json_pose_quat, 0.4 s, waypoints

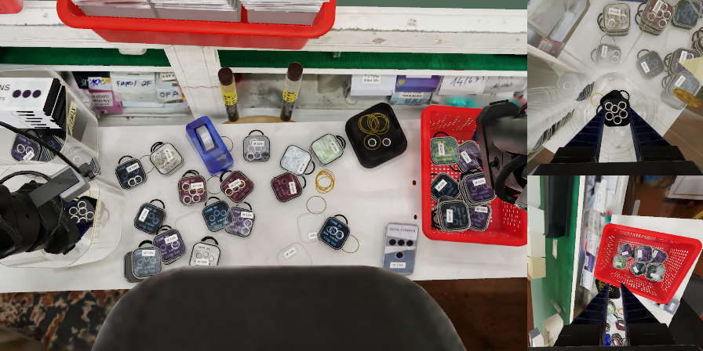R 328 -346 172, 33 -16 -93, -93 -20 -30, 23. L 253 292 39, 22 -30 -93, -80 -60 0, 42. Camera 148 -20 887, 19 0 -98, -2 -100 0
{"right": {"position": [0.328, -0.346, 0.172], "rotation": [0.047, -0.753, 0.631, -0.180], "gripper": 0.023}, "left": {"position": [0.253, 0.292, 0.039], "rotation": [0.085, 0.878, -0.439, 0.170], "gripper": 0.042}}

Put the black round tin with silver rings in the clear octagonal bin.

{"right": {"position": [0.328, -0.345, 0.172], "gripper": 0.024}, "left": {"position": [0.254, 0.293, 0.039], "rotation": [0.084, 0.878, -0.439, 0.169], "gripper": 0.061}}
